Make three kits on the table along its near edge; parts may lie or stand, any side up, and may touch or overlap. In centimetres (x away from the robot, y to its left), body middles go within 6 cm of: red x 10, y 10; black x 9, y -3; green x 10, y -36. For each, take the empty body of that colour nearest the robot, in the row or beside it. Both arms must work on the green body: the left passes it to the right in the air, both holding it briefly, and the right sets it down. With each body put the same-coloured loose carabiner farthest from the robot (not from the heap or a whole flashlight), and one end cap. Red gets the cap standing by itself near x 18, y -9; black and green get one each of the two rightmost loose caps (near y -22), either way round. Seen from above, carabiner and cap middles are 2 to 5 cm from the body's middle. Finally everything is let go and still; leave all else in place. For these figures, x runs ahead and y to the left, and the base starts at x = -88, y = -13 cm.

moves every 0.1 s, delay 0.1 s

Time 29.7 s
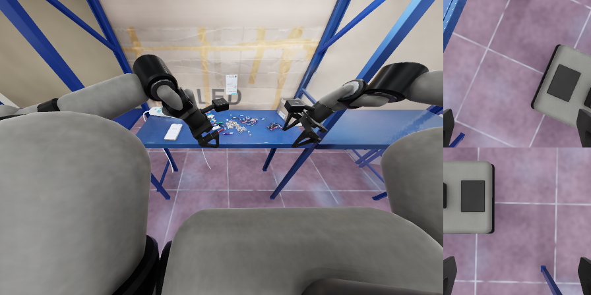C547 R559580337454589499499500600089e616515257 L489580336542589518540500409089e410536274

B519502500
B519502500
B519501500
B519501500
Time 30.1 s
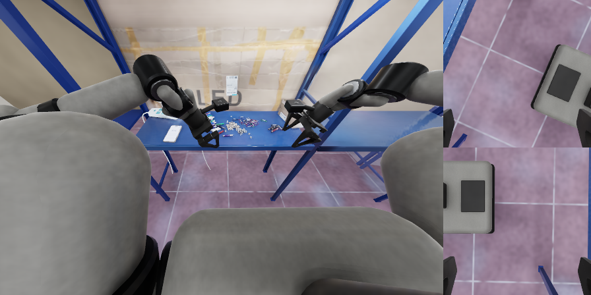C547 R563580337454589499499500600089e621515257 L493581336542589518540500409089e415536274

B519501500
B519501500
B519501500
B519502500
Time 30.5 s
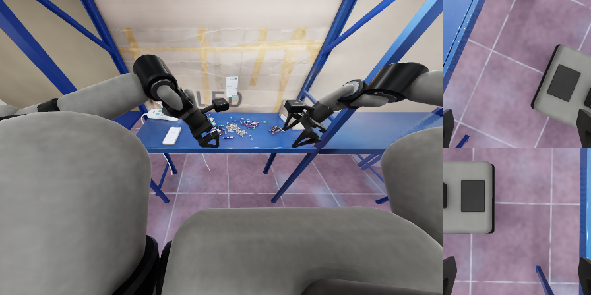C547 R559585334454589500499500600089e616519253 L489585333542589518540500408089e411541271

B519502500
B519502500
B519501500
B519501500
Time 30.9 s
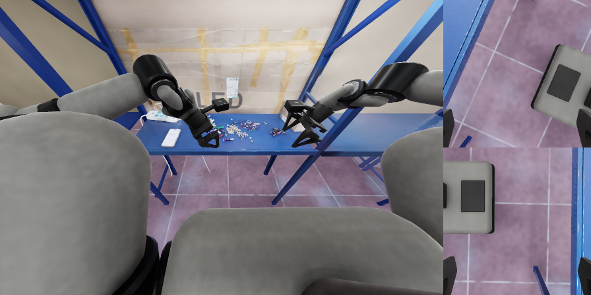C547 R561580333454589500500500600089e618514252 L491580332542589518540500408089e412536271

B520501500
B520501500
B520501500
B519502500
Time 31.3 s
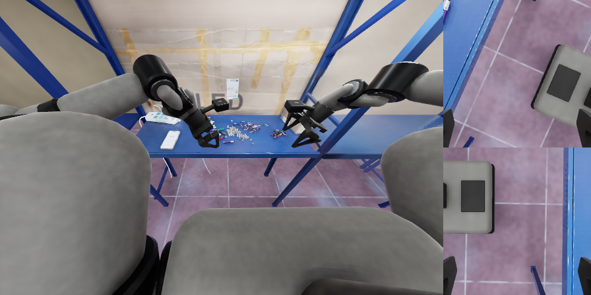C547 R558583340454589500500500600089e614517258 L488583339542589518539500408089e408539278

B519502500
B519502500
B519501500
B519501500
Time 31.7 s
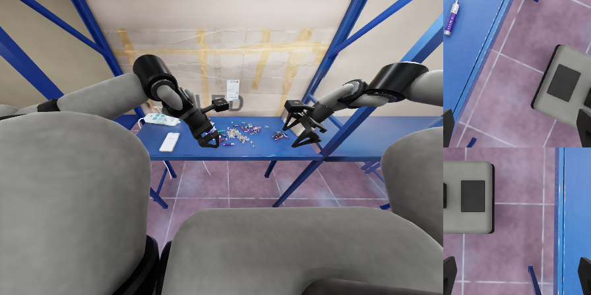C547 R560580340454589500499500600089e617515259 L489580339542589518540500408089e411536277

B519501500
B519501500
B519501500
B519502500
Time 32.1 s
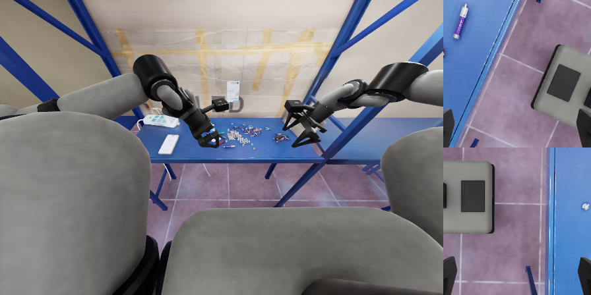C547 R562575334454589499498500600089e619509253 L491575332542589519541500409089e413531270

B519502500
B519502500
B519501500
B519501500
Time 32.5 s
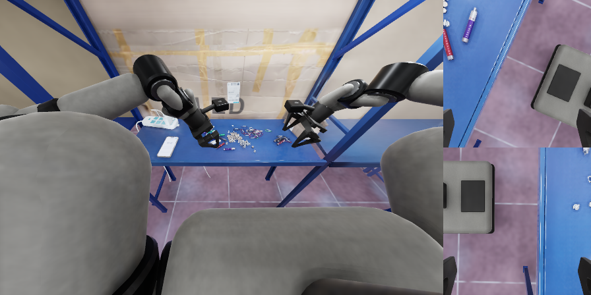C547 R561580337454589500499500600089e618515256 L491581336542589518540500408089e413537274

B519501500
B519501500
B520501500
B520502500
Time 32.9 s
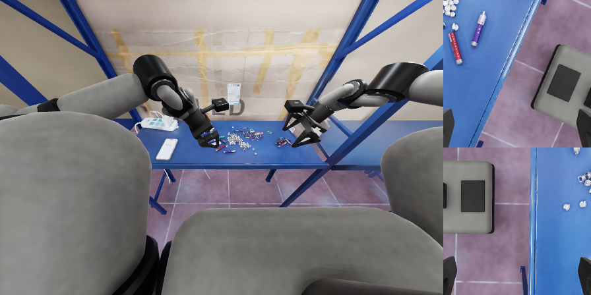C549 R561586338454589499498500600089e619520258 L491586336541589519541500409089e413542273

B520502500
B519502500
B519501500
B519501500
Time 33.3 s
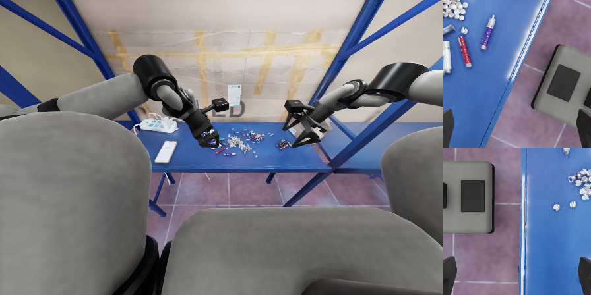C547 R560578337454589499499500600089e617513257 L489579336542589519541500409089e411534273

B519501500
B519501500
B519501500
B519501500
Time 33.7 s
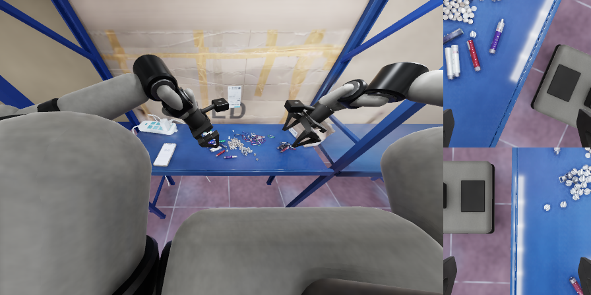C547 R560577338454589500499500600089e617511256 L490577337542589518540500408089e411533275

B519502500
B519502500
B519502500
B519501500
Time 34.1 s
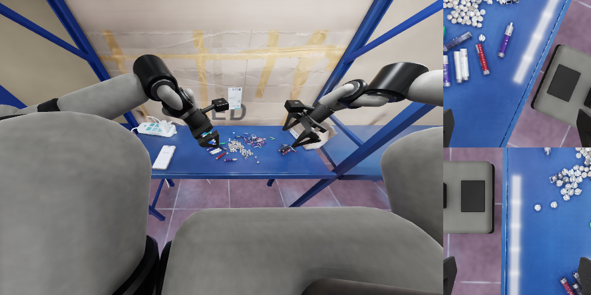C547 R560578337454589500499500600089e617513256 L489579336542589518540500408089e411535274

B519501500
B519501500
B519501499
B519502500
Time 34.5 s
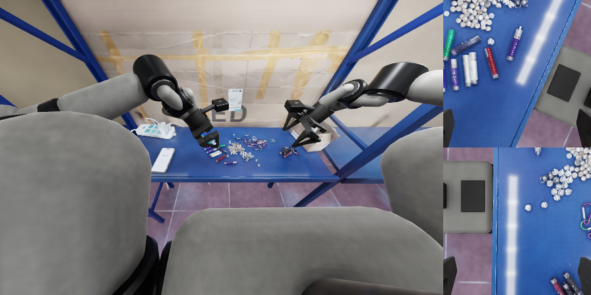C547 R560578338454589500499500600089e616513257 L489578337542589518540500408089e411534275

B519502500
B519502500
B520501500
B520501500
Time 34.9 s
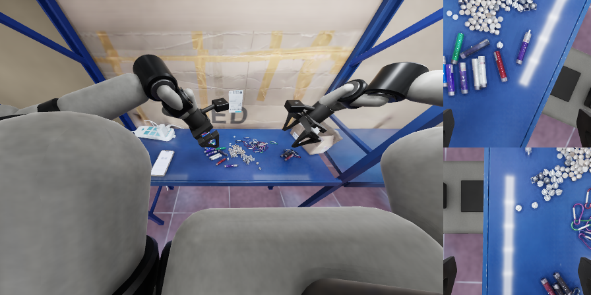C547 R562581337454589499499500600089e619515257 L491581336542589519541500409089e413537273

B520501500
B519501500
B519501500
B519502500
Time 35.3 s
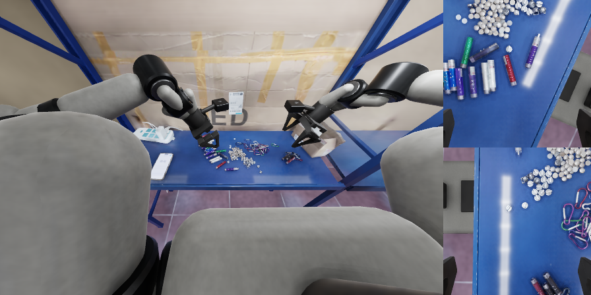C547 R562578333454589500499500600089e618512252 L491578332542589518540500408089e413534270

B519502500
B519502500
B519501500
B519501500
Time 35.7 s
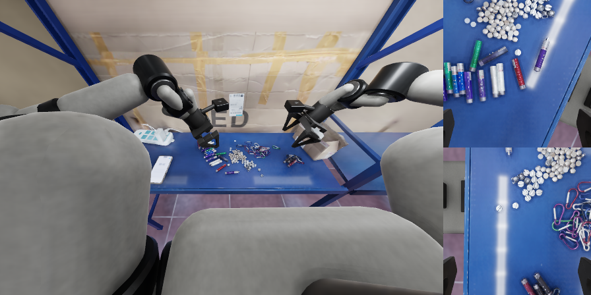C547 R563577337454589500499500600089e619512256 L492578336542589518540500408089e414534274

B519501500
B519501500
B519501500
B519502500
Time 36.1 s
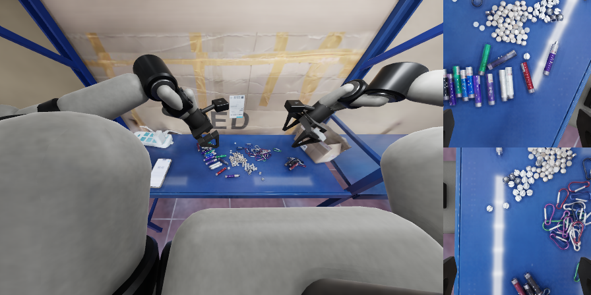C547 R563578338454589499498500600089e621512258 L493578337542589519541500409089e415534274

B519502500
B514502500
B509501500
B505501500
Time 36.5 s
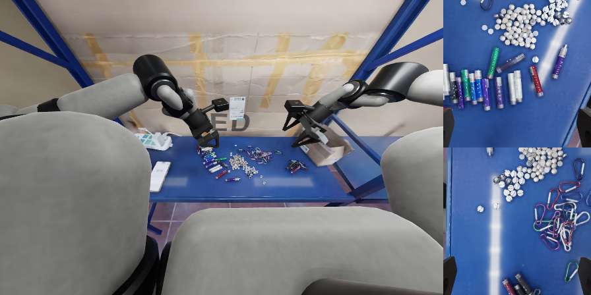C546 R563583341454589499499500600089e621518260 L493583339542589519541500409089e415539277

hold
hold
hold
hold
R504504505500502498460 L502509502500506503460
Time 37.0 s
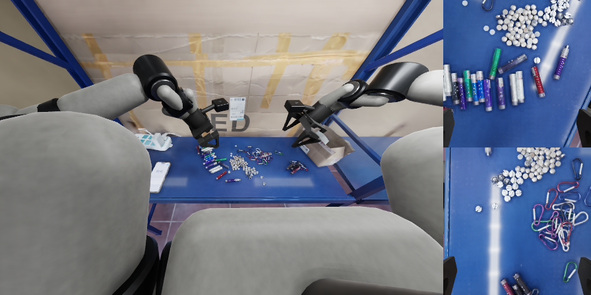C547 R562580336454589499499500600089e619516256 L491580334542589518540500409089e414536273

R508510509499504496460 L504518504501513507460
R512518515498507494469 L509521504501517507460
R514522518498508493489 L510517507502518507480e510484509
R515525520498508493500 L508518508502518507495e511484510
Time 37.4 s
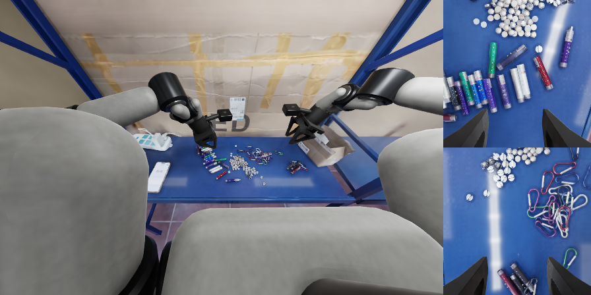C547 R567588340463593501507501600042e620525259 L492592336535593510520503402033e416535275

R514525520498508493500 L507516508502518508500
R514523521498509493500 L508517508502517508500
R513524520497509494500e493526519 L510520505501518507500
R512523520498508494500e491519519 L510520506501518507500
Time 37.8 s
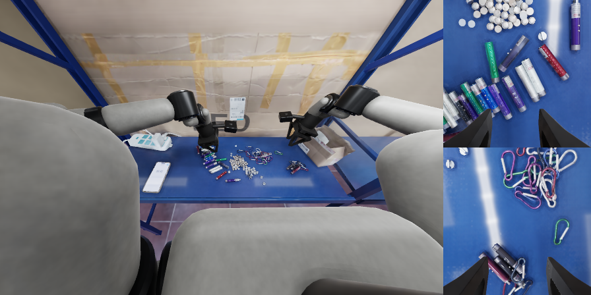C547 R574600348474597501519504598042e620540266 L494601339526597504495506400033e420533279

R514518523499508492500 L508520506502518507500
R513519522499509492500 L509521505501518507500
R511524519498509493500 L508522504501518508500
R509526516498508493500 L508522504501518508500
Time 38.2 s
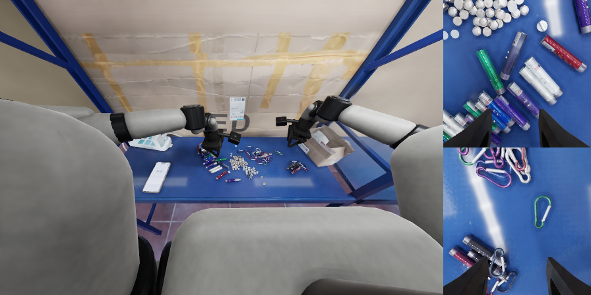C547 R580608355486599502530502595042e616547272 L495609341516599501473506404033e424535283

R507526513498508493500 L508520503501517507500
R502514510499505496500 L506512502500511504500
R499512507500504497500e492500511 L505510501500509504500
R501513506500505496500e492499511 L503512502501510505500
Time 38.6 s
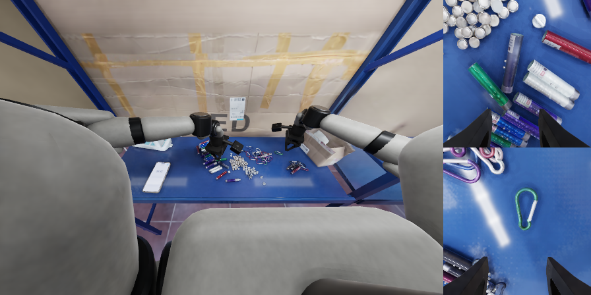C547 R583619359495600500538502592042e612553278 L497617342508600500455503411033e428538288

R501513505500505496500 L504513500500510504500
R500510505500503497500 L504508500500508503500
R500506504 L503507500500505502500
R501503504 L503508498500504502500
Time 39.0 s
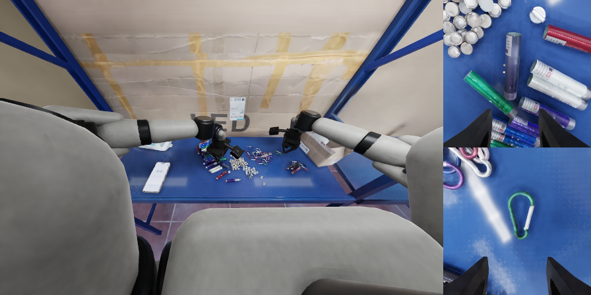C547 R584624360499600499543501591042e609554281 L497622343503600500445502417033e430539290

R501503503 L503507499500503501500
R501503503 L504507499500503501500
R500503503 L503507500
R500504502 L504507499500503501500
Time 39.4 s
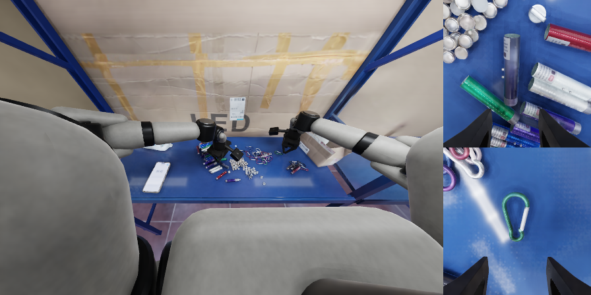C547 R584626360499600500543501590042e609554281 L497625343500600501442501418033e431540291

R500502502 L504505499
R500500502 L504502499
R500499503 L503500499
R500499503 L502500499
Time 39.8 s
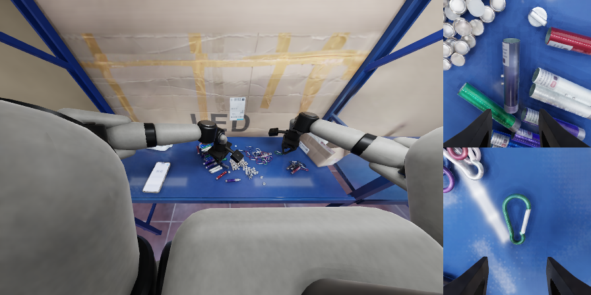C547 R584627360500600500543501590042e608555281 L497626343500600501441500419033e432541291

R500499502 L502500499
L502499500
hold
hold
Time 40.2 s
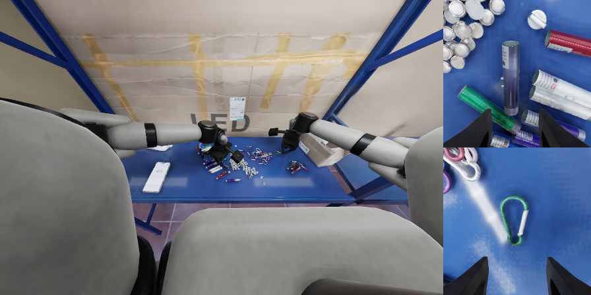C547 R584627360500600500544500590042e608555282 L498626343500600500440500420033e432541291

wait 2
R494501502 L507500496
R488503505500499500500 L514501491500499500500
R487506505 L517503490
R489509502499498501500 L518503491
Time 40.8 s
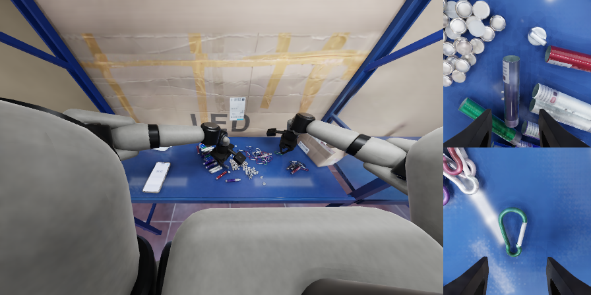C547 R581629362499600500542500591042e606557283 L502628341500600500440500420033e434542292

R496505501 L510502495
R499507500 L506505496500499499500
R499508500 L503508499
R499508498 L502507499
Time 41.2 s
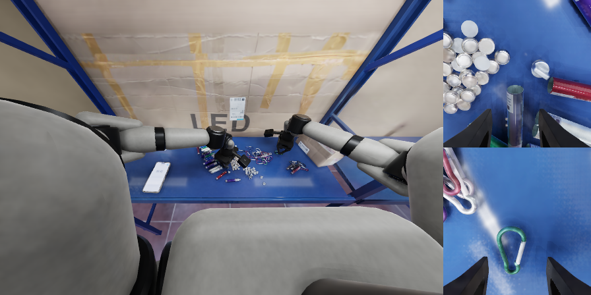C547 R580631363499600500542500591042e605558284 L505630339500600500440500420033e435544293

R499506498 L500506501
R500505500 L500505503
R500505500 L500505501
R500504500 L501505500
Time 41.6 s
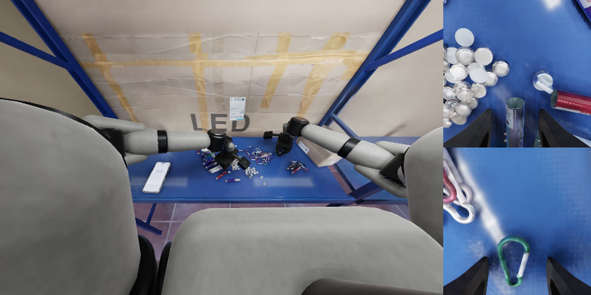C547 R580634363499600500542500591042e604560284 L505633338500600499440500420033e436546294

R500507499 L500505501
R501508498 L500504502
R501509498 L500505501
R501509497 L500504501
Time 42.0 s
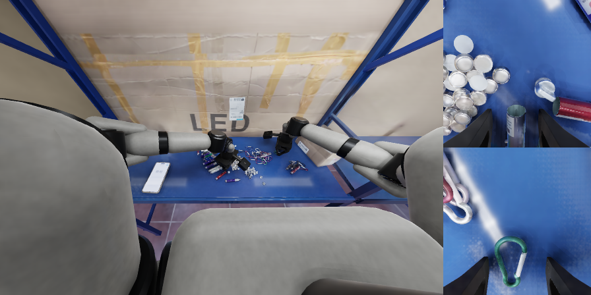C547 R579634363499600500541500591042e604560284 L505634338500600499440500420033e436547294

R501509497 L500504501
R500509496500500499470 L500504501500498500474
R501509496500500499470 L500504501500498500474
R501509495499500499483 L497502498499498500487
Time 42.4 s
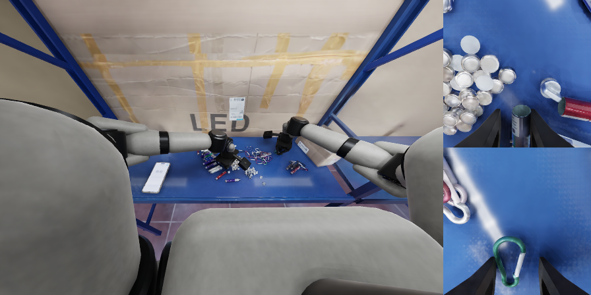C547 R579634364499600500541500591025e604560284 L506634339500600500440501420016e437547294

R500500500500500500495 L500500500500500500500 B500500500
R500500500500500500495
R500501500500500500495
R500501499500500500505
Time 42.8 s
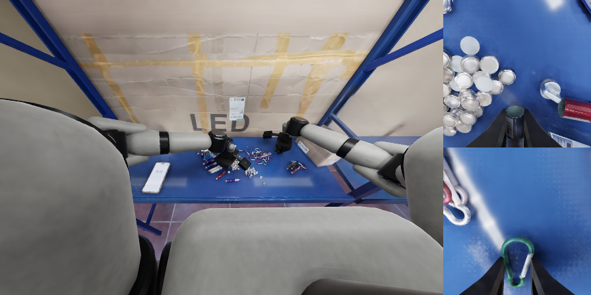C547 R579634364499600501541500591019e604560284 L506634339500600500440501420011e437547294

R500488500 L499487500
R500475500 L499474500
R499470499 L500468500
R502470500 L496471504
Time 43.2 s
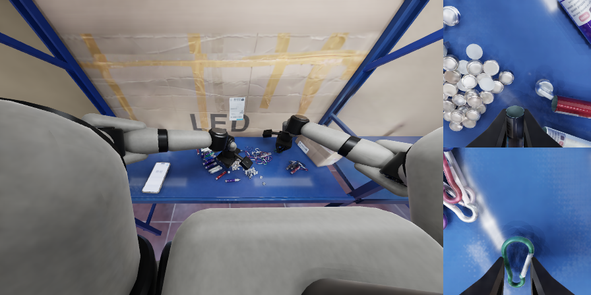C547 R578627364499600502540499592019e605558284 L507628338501600500439501421011e436544294

R503484497 L495483503
R501495495 L497492502
R500500494 L497496501
R500500494 L497496501
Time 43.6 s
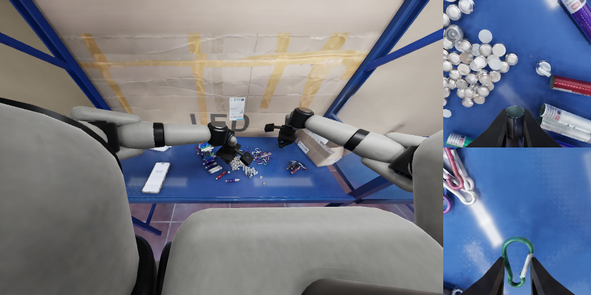C547 R579623365500600503540498592019e606555284 L507624339501600501439501421011e435541294

R500500495 L497496501
R500500495 L497496500
R500500497 L498497501
R500499498 L499498500
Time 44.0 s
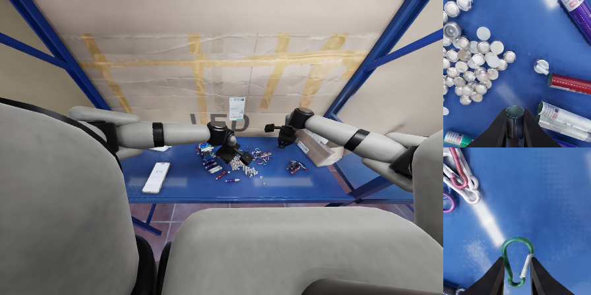C547 R579623364499600502541499591019e606554284 L506624339501600500440501420011e435541293

hold
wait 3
R499498485500496500500
R498496470500492500500
R500497464500491499500 L498498493500495500490
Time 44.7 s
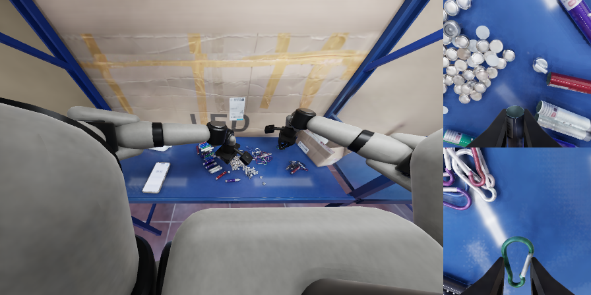C547 R578622360498600501537500593019e608553282 L506624339501600500440500420011e435541293

R503498465500491498500 L496496485500491500490
R501498466500491499500 L495497481500491500504
R500499466500490500500 L494499479500490500500
R501500466501490499500 L494499480501488500500
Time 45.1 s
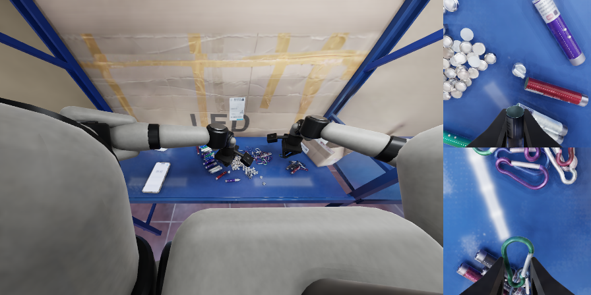C547 R577621343498600499523501597019e616546271 L504622332500600500453500412011e433540291

R501500468501491499500 L494499479501489499490
R500501467501491499500 L494500477500488499490
R500503466501490499500 L492502474500486500504
R500503473500492500500e501473487 L495503478500490500500
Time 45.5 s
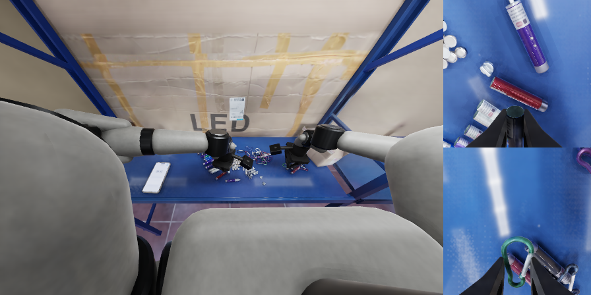C547 R576622328499600500510500600019e619538263 L501620323500600500470500404011e430541289

R501510480500493500500e499481493 L495504476500489500500
R502513488503492499500 L492505472500484500490
R504517498504494498500 L493516470499483499490
R502521499501496499500 L494524476499484499504
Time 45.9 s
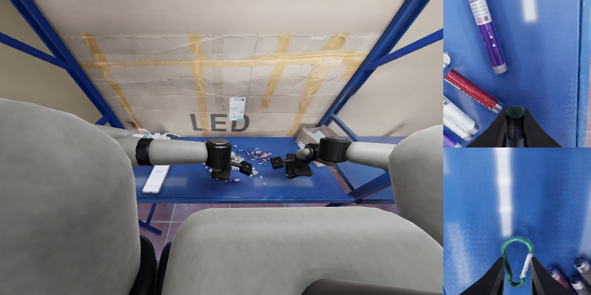C547 R576627321500600499501501600019e620533260 L499622314500600500488500401011e429546287

R500519501 L497526486500489500500
R497514503e497504506 L501523495501494500500
R497507504502499501514e496498506 L502518501501497500500
R498500508503499501511 L503513503501499499490
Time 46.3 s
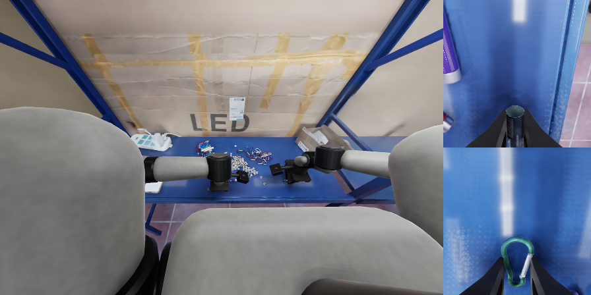C547 R577634319501600497499503600020e619535260 L497631308499600498503498400011e428557284

R498486508505498501507 L503506504502501499514e502499503
R498472507507497502500 L503502504502501499511e502495504
R499459506513495503506 L504492503501501499509
R502456507518494504506 L504483505
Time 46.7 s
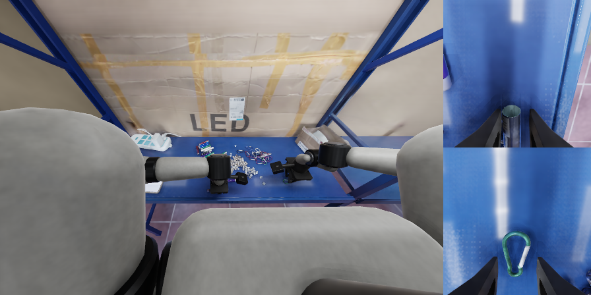C547 R575625320497600507496493600030e618527256 L496633307499600497504497400020e429556285

R502457504519494504500 L504472509502497499500
R502457504518494503500 L501466511501493500500
R489464508518493503500 L499475522501491500514
R478470514519493504500 L498485535503492501514
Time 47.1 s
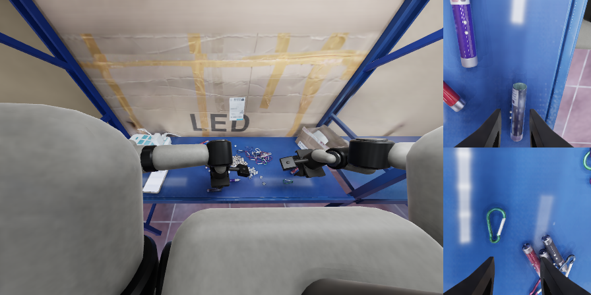C547 R575610320490595529489470595033e616513246 L497622311501600497512497401026e429552287

R479481513513494503500 L498495527503494501508
R474489514512494503500 L501498520501495500500
R466494516516494504500 L500499529501494500500
R472497512512495503500 L499499528502495500500e507491508
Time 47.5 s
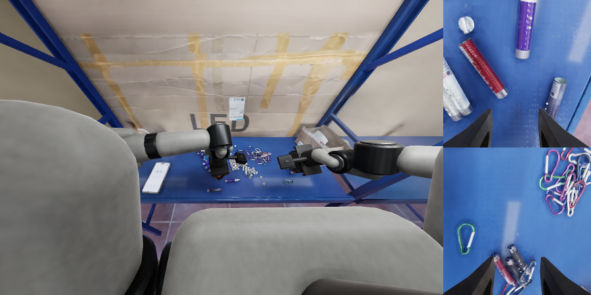C547 R566606324484589543485455588033e615512244 L495621321500600498521498402033e431549290

R471496512512494503500 L501499525501495499500
R467495515516494504500 L502499531502494499500
R471498510512495504500 L502498528502495499500
R471498510511495503500 L504499525501496499500
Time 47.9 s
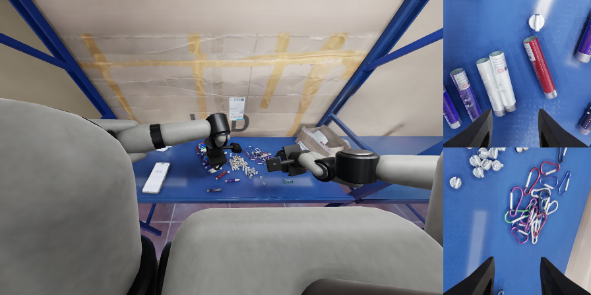C547 R554606328476578558482438576033e616519251 L493621333499600499532499405033e434547293

R466497512515494504500e496515528 L503500530501495499500
R469498508511494504500e494510525 L502499526502495499500e511489509
R473494515513494502500 L503498525501496499500e513487509
R468489522518494503500 L502498532502495500500
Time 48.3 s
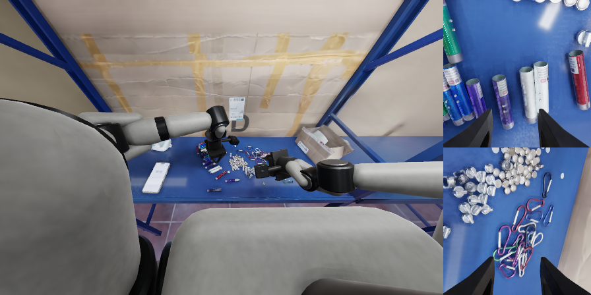C547 R543605331469567568480426564033e615526260 L492621342500600498540498408033e438545296

R471498511512495504500 L502499526502496500500
R475499508510495503500 L505503520501497499500
R477497510511496502500e493517521 L505505520501497498500
R476497510511496503500 L503505520501496499500e513494507
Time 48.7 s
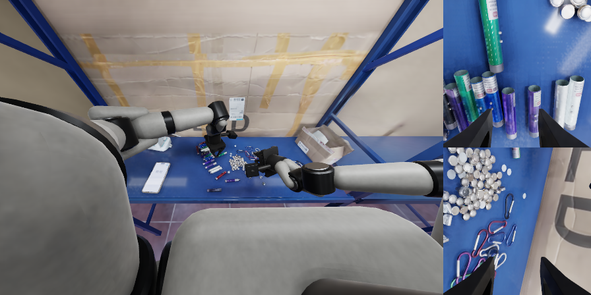C547 R534605335463554575480416550033e614533267 L491622351499600499547499412033e442544299

R478497506508496503500 L504505514e513492506
R485497506507497502500 L504504510502500500500
R487497506507498502500 L504504507
R489498505506498501500 L503505505
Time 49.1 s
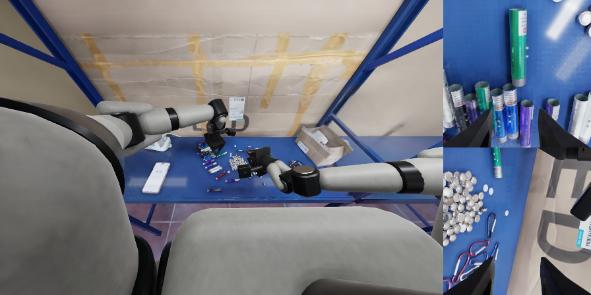C547 R527605336459548578480412544033e612538272 L491623355501600498549498413033e445542301

R490498504505498501500 L502506504
R491496506505498501500e500514501 L503506504e506494502
R491497505505498501500e500516500 L503505505e507493503
R492499503504499501500 L503503504
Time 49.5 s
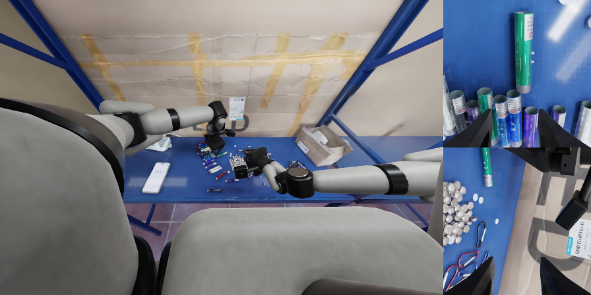C547 R524605338456542580480409537033e611543274 L490626355501600497550497413033e446542301

R493498502503499502500 L504501506
R494496502 L503501504
R497497502 L502501503
R498496503 L503501503
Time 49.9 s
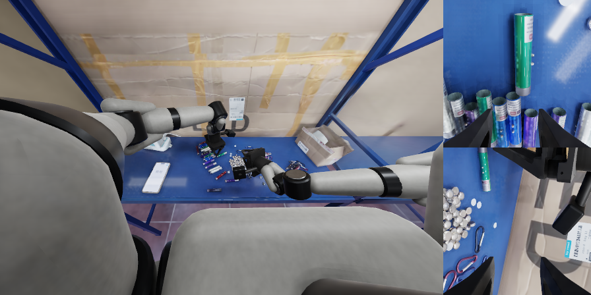C547 R523605337456541580481409537033e611545274 L491626355501600498550498413033e447542301

R498496503 L502501503
R498496503 L502501503
R498497503 L502500502
R498498501
hold
